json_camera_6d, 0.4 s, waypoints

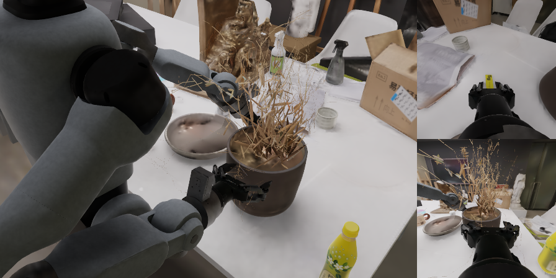R 112 82 895, 61 -27 75, 78 37 -50, 102. L 234 17 1323, 63 64 45, -3 60 -80, 46. Camera 806, 0 -81 -59
{"right": {"position": [0.112, 0.082, 0.895], "rotation": [0.139, -0.891, -0.432, 0.783, 0.366, -0.503], "gripper": 0.102}, "left": {"position": [0.234, 0.017, 1.323], "rotation": [0.779, -0.489, -0.393, -0.032, 0.595, -0.803], "gripper": 0.046}}

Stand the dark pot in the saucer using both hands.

{"right": {"position": [0.113, 0.082, 0.895], "rotation": [0.139, -0.892, -0.431, 0.784, 0.365, -0.502], "gripper": 0.102}, "left": {"position": [0.220, -0.025, 1.280], "rotation": [0.787, -0.507, -0.352, 0.013, 0.585, -0.811], "gripper": 0.047}}
